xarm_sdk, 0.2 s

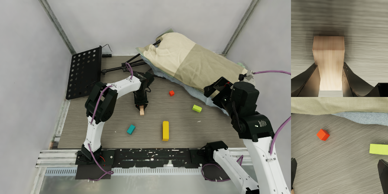R 234 -282 272, 88 -7 -47, -31 -83 -46, 87. L 283 58 14, -2 0 -100, 8 -100 0, 24. Camera -111 12 854, 49 2 -87, -1 -100 -3
right.set_servo_cartesian([234.2, -282.2, 271.7, -135.7, -48.7, -56.7])
right.set_gripper_position(850)
left.set_servo_cartesian([282.9, 57.9, 13.7, -179.8, 0.9, 4.5])
left.set_gripper_position(236)

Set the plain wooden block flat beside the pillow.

right.set_servo_cartesian([235.0, -282.4, 269.4, -136.0, -48.9, -56.5])
left.set_servo_cartesian([283.1, 58.0, 13.7, -179.8, 0.8, 4.5])
left.set_gripper_position(175)
